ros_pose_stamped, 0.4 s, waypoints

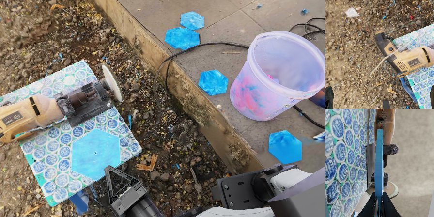R 126 30 65, 90 38 -21, 19 8 98, 6. L 282 319 298, 46 -5 -89, -8 -100 1, 98. Camera 57 -5 553, 33 -21 -92, -30 -95 11
right_pose: {position: {x: 0.1257, y: 0.0303, z: 0.0648}, orientation: {x: 0.428, y: 0.648, z: 0.525, w: 0.347}}
right_gripper: {position: 0.0056}
left_pose: {position: {x: 0.2819, y: 0.3191, z: 0.2979}, orientation: {x: 0.970, y: -0.037, z: 0.238, w: 0.017}}
left_gripper: {position: 0.0981}

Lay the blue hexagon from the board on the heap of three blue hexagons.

right_pose: {position: {x: 0.1980, y: -0.1043, z: 0.1348}, orientation: {x: 0.522, y: 0.578, z: 0.457, w: 0.429}}
right_gripper: {position: 0.0000}
left_pose: {position: {x: 0.2817, y: 0.3190, z: 0.2979}, orientation: {x: 0.971, y: -0.037, z: 0.238, w: 0.017}}
left_gripper: {position: 0.0982}
